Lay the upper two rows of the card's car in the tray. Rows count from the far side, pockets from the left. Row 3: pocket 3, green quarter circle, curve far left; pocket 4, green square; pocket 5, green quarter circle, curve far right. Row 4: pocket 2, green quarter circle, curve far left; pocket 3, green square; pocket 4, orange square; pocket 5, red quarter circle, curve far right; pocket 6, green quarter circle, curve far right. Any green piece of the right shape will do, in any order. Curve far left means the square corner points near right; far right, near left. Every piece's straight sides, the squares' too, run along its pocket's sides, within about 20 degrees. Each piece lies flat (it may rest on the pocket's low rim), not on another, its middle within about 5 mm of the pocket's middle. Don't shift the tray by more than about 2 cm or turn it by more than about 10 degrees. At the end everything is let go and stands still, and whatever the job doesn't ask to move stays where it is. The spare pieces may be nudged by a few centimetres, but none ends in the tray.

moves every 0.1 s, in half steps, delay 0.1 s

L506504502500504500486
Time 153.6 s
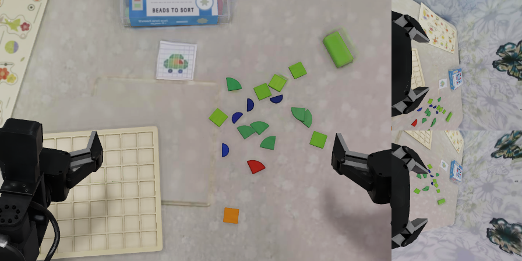C577 R566714304486558580599501517107e582708189 L453716305509558581599502488107e438709190

L512506505498506500486
L539524517494522502475
L566536531492536501483e429494559
L593554545488550505476e409488595
L606564554485560507483
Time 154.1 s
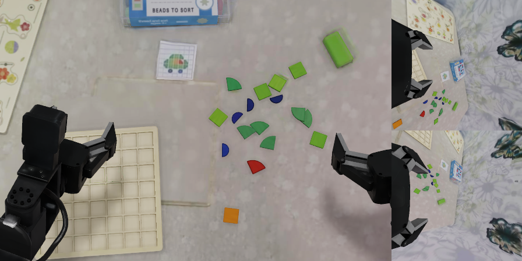C577 R566714304486558580599501517107e582708189 L463722309524563574595501469079e430707199

L618568559485566509476
L620570561487566511483
L620570561489568513476
L618570561491568515483
L614574561493566518490
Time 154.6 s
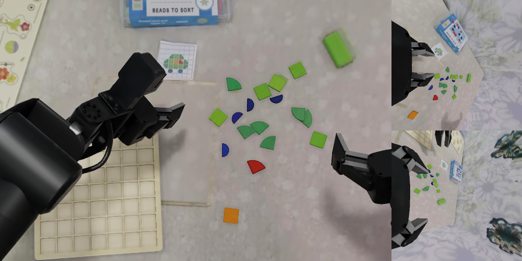C577 R566714304486558580599501517107e582708189 L495740322555573541560499420044e418699235

L612576561495564518500
L592572551497552516500
L573562544499542516500
L542544529499526510500
L519524517500512506500
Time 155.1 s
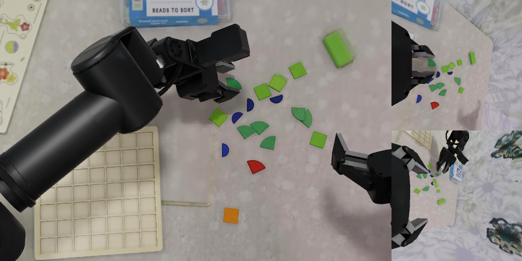C577 R566714304486558580599501517107e582708189 L520757334558581509516500401038e436690264

L501516508
L502506502
hold
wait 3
L498508504500496500500
L496516504
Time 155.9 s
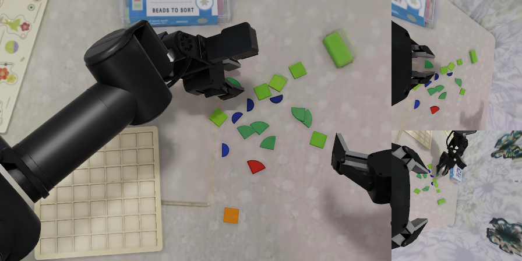C577 R566714304486558580599501517107e582708189 L521760335557582508513500401038e441689267

L498524500500496500500
L498530498
L500526496
L500520498
L502512498
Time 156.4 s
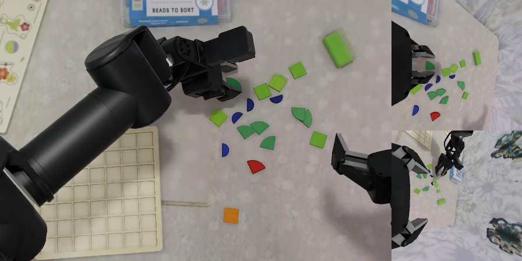C577 R566714304486558580599501517107e582708189 L520766336556582509515501401038e443691266

L502508496
L500506498498498500478
L500504498498498500478
L498506498500498500485
L496506498500500500493
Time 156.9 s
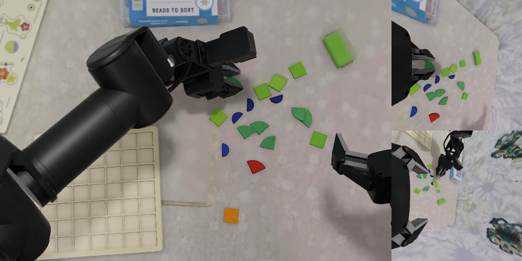C577 R566714304486558580599501517107e582708189 L521766336557582509516500401024e443691266

L496506496498500500493
L496506496498500502493
L496506496
L496506496
L496506498
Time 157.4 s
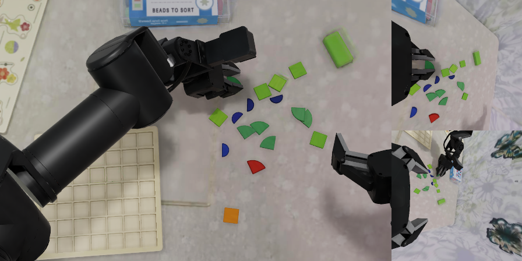C577 R566714304486558580599501517107e582708189 L521766336557582509516500401024e443691266

L496506498
L496506496
L496506496
L496506496
L496506498
L498504498
L498486496
L496468496
L494452496
L496440496
L466450475
L439462453504504496490
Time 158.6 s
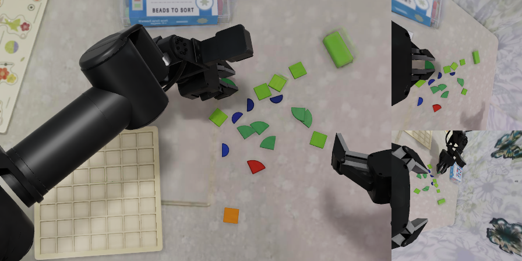C577 R566714304486558580599501517107e582708189 L516757332556583508515500401024e433689263

L411484429502504498490
L402490416500506498504
L394494410500506498500
L396494410502506496490
L396502412500506498490
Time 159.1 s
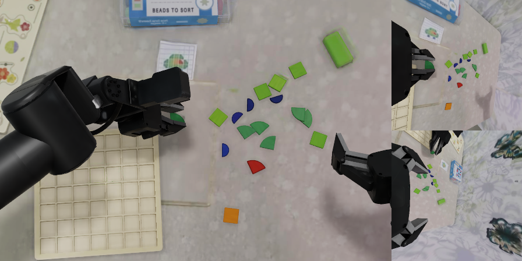C577 R566714304486558580599501517107e582708189 L492756314556582507512500401024e410687249

L394508412500506498504
L408512423
L419516430500502500490
L455512457
L480510478500502498504
